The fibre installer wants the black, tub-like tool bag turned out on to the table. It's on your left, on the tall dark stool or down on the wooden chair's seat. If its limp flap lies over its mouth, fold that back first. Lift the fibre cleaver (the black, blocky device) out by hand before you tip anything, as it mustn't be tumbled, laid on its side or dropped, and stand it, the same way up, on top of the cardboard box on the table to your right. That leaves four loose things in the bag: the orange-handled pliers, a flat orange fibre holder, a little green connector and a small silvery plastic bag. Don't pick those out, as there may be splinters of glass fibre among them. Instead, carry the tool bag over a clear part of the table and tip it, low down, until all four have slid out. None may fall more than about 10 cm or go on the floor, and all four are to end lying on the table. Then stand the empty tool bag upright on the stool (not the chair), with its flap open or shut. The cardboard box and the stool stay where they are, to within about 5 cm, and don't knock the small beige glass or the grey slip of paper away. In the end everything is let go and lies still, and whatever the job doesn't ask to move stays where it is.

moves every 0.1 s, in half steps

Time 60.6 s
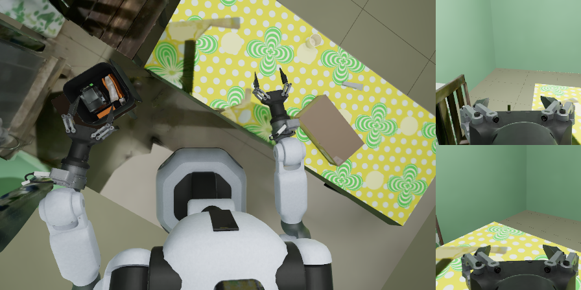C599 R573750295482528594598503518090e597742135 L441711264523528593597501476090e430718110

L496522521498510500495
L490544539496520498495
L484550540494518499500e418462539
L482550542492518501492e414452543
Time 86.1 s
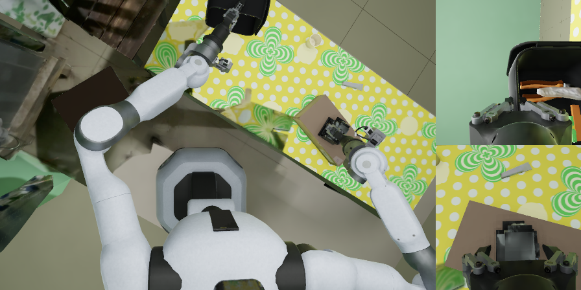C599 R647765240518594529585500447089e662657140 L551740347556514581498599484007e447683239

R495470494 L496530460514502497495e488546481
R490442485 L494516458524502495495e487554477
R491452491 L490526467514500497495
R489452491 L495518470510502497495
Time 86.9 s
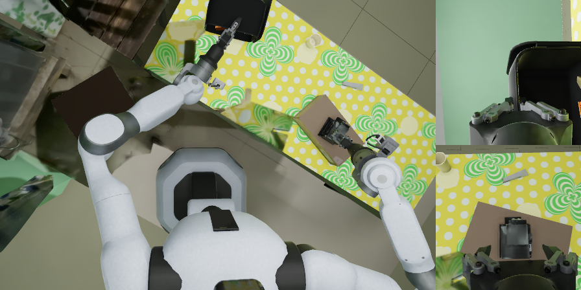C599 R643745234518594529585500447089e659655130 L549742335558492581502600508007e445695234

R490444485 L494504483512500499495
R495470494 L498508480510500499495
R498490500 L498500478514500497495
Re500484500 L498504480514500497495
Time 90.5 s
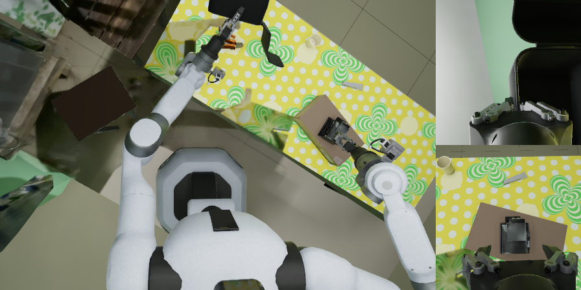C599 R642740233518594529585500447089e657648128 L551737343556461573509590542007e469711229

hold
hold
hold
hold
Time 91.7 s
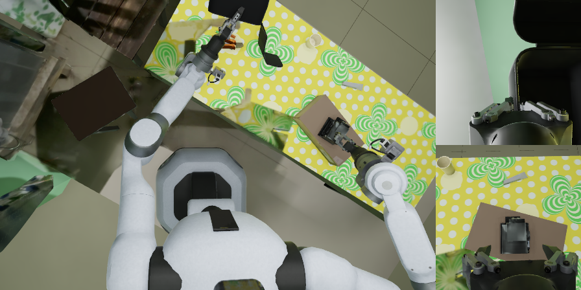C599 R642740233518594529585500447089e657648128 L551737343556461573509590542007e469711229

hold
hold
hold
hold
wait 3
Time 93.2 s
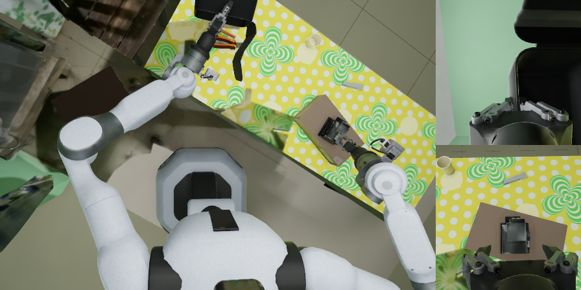C599 R642740233518594529585500447089e657648128 L538725341553494584501600507007e433688231

L447474480474496501495e426466470
L440474480476494501495
L450478485480494500495
L452478485480494500495
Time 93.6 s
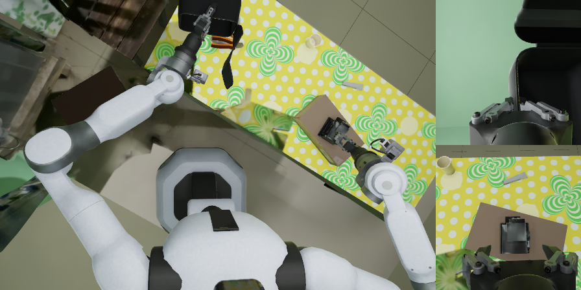C599 R642740233518594529585500447089e657648128 L526724338549511586499599488007e420680225

L446482482476494501495
L446480486482494500495
L448478483484494500495e458480466
L445486478478492500495e458480462
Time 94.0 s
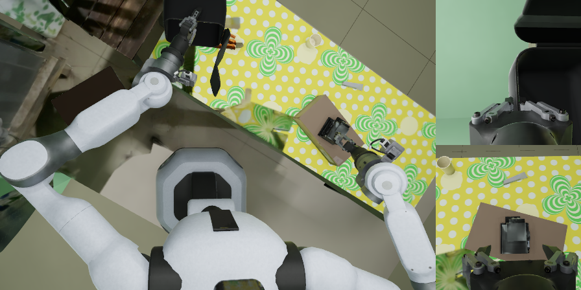C599 R642740233518594529585500447089e657648128 L513724334544527586499596470007e411674219

L446482484480492498495
L450478481482492498495
L443480476480490498495
L449482479482492498495
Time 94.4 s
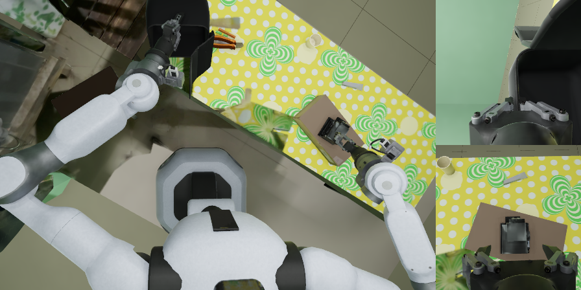C599 R642740233518594529585500447089e657648128 L501723329538541583502589455007e404669212

L451482479484492498495
L445484474480490498495
L447484478482492498495
L449484479483492496495
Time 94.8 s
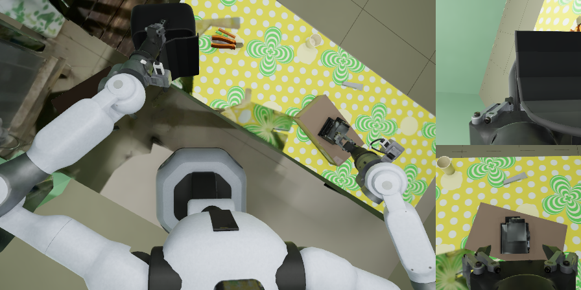C599 R642740233518594529585500447089e657648128 L489722324533553578507581442007e399665205

L443490474479490496495
L447492478484492498495
L449492477483492496495e482496468
L446500470477492494495
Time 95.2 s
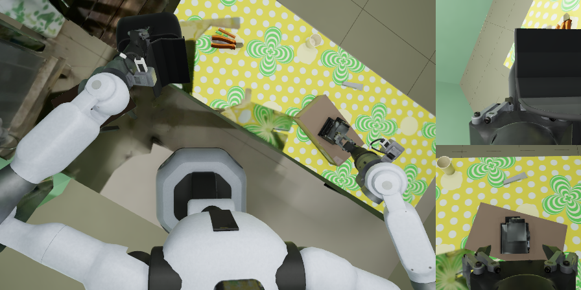C599 R642740233518594529585500447089e657648128 L478723317529565570513570430007e395662198

L449500477481494496495
L447502480483494496495
L445510474479494494495
L447510478481494496495
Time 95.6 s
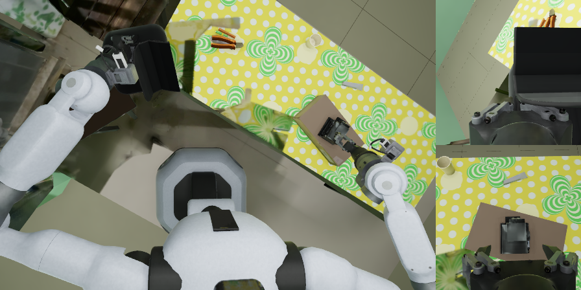C599 R642740233518594529585500447089e657648128 L467726311529574561518558421007e392661193

L447512480481494496495
L447522472477494494495
L449522475481494494495
L449524479481494494495
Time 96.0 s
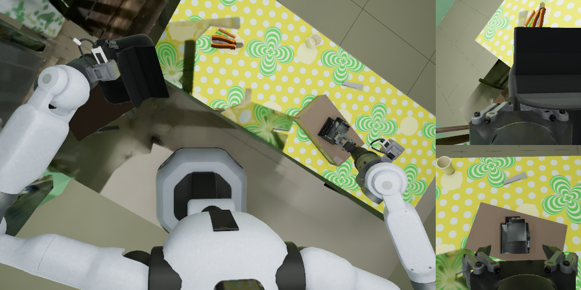C599 R642740233518594529585500447089e657648128 L457731306529581550524545414007e390660189

L447530476477494492495
L449528479479494494495
L448532482481490494495
L449538479479488492495
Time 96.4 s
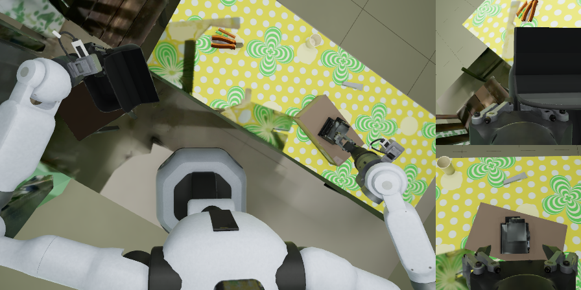C599 R642740233518594529585500447089e657648128 L447737301531587539530530410007e390660188

L452540481479490494495
L454542483479490494495
L454546483479486492495
L456546485481488492495
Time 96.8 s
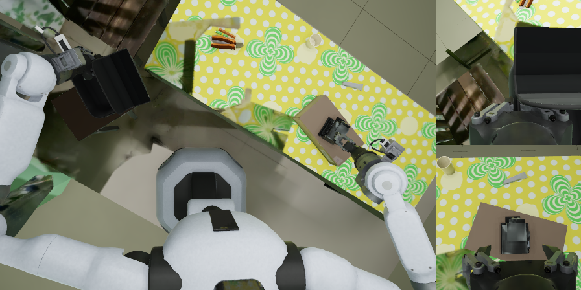C599 R642740233518594529585500447089e657648128 L438746297532590529539515409007e390661189

L456548487481488492495
L456552487481486492495
L460548486483486492495
L460548484483488492495e505522510
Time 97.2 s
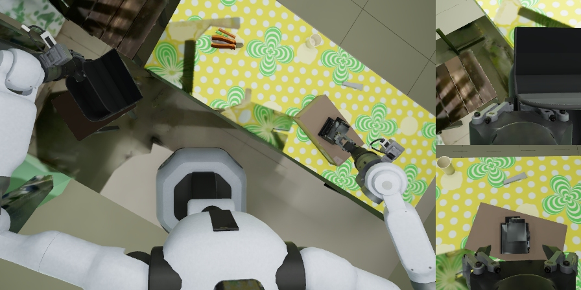C599 R642740233518594529585500447089e657648128 L429755294535591521548501412007e391663191

L458552482485488492495
L460544486489490493495
L464542484492494497495
L472540483
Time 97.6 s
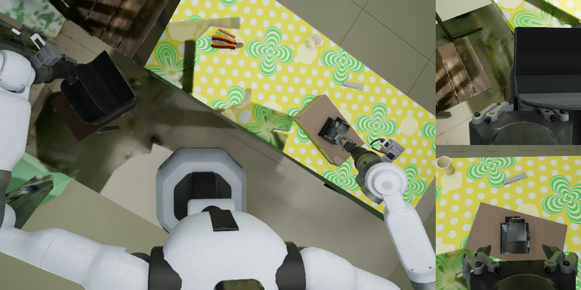C599 R642740233518594529585500447089e657648128 L422764291537591517553494415007e392667193

L476538480
L478530484498498496495
L487518489
L491518491
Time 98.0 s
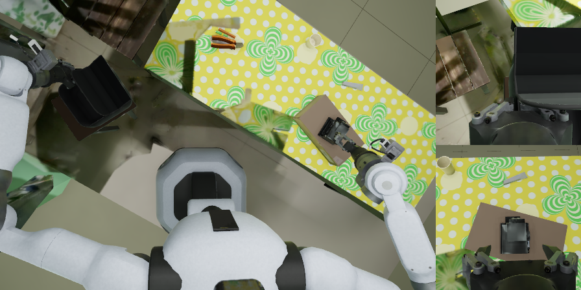C599 R642740233518594529585500447089e657648128 L418770289538591516554492416007e392668192

L497518494
L495520494
L500516496
L500516496
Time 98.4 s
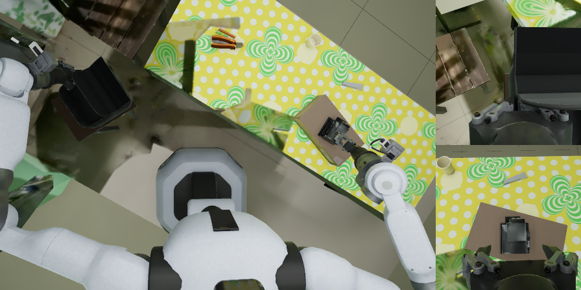C599 R642740233518594529585500447089e657648128 L417773288538591516554492416007e392669193

L500516496
L497516494
L500512496
L502506496
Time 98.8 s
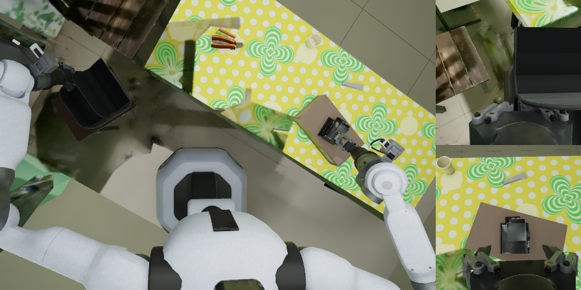C599 R642740233518594529585500447089e657648128 L416775288538591516554492416007e393670193

hold
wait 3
L502500498500502500522
L502500498500500500522
L500500498500500500517
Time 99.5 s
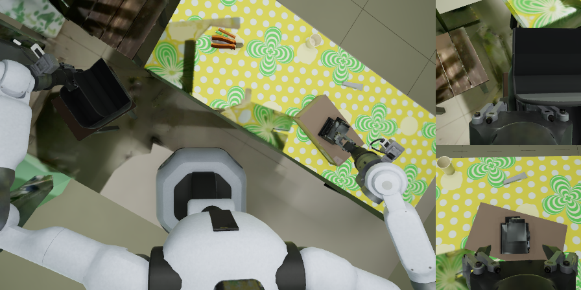C599 R642740233518594529585500447089e657648128 L417775288538591516554492416025e393670193

L498500500500500500505
hold
hold
hold
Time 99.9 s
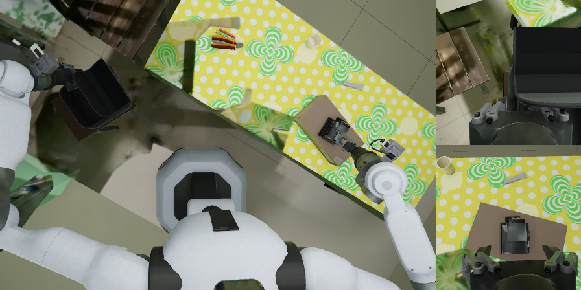C599 R642740233518594529585500447089e657648128 L416775288538591516554492416027e392670192

L481474492
L464448482
L448430482
L450428483
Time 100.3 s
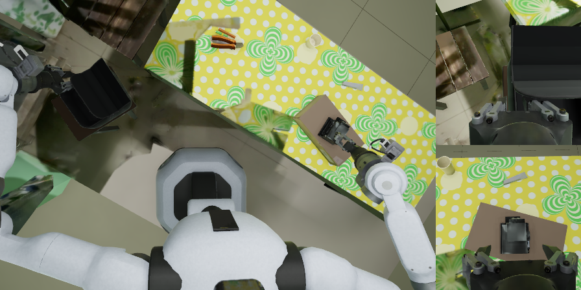C599 R642740233518594529585500447089e657648128 L409765284539591515553491416027e390666188

L447424490
L441422492
L432420499
L426420504
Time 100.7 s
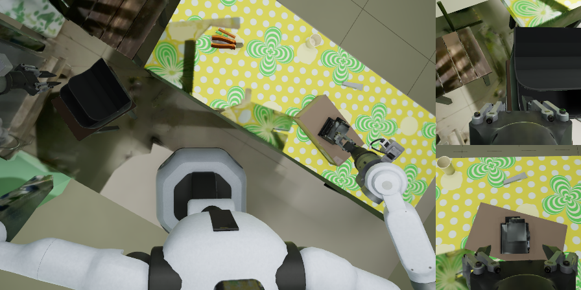C599 R642740233518594529585500447089e657648128 L397750281539591515553491416027e389663184

L454450507
L483482508
hold
hold
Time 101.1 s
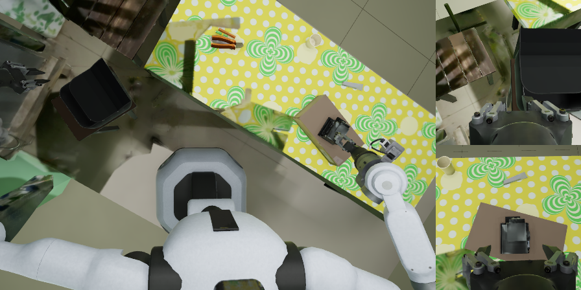C599 R642740233518594529585500447089e657648128 L393746282539591516554492416027e389662184

hold
hold
hold
hold
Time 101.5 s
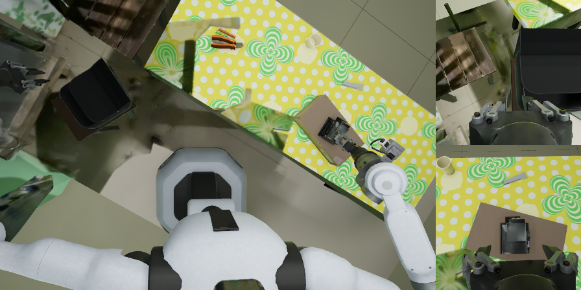C599 R642740233518594529585500447089e657648128 L393746282539591516554492416027e389662184

hold
hold
hold
hold
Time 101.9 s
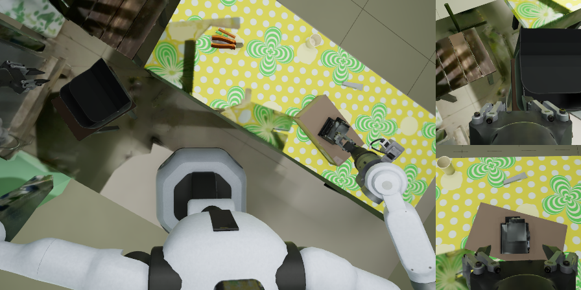C599 R642740233518594529585500447089e657648128 L393746282538591516554492416027e389662184

hold
hold
hold
hold
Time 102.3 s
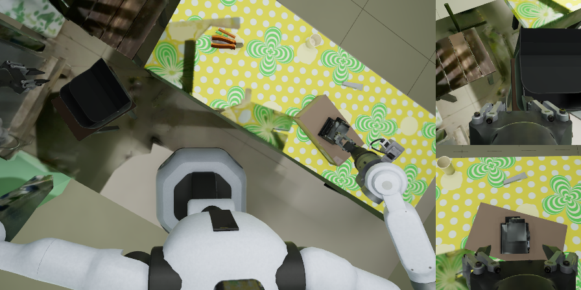C599 R642740233518594529585500447089e657648128 L393746282538591516554492416027e389662184

done
